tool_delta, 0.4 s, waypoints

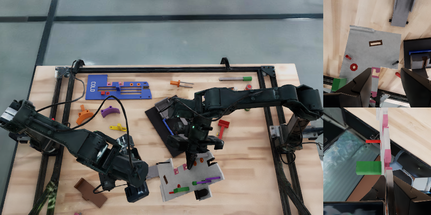R 81 815 190, -22 60 -77, 82 54 18, 6. L -65 803 172, 44 90 5, -32 11 94, 31. Camera 1041, -1 90 43, 100 1 0

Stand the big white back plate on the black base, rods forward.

R494492501501494512494 L494482489510502507499
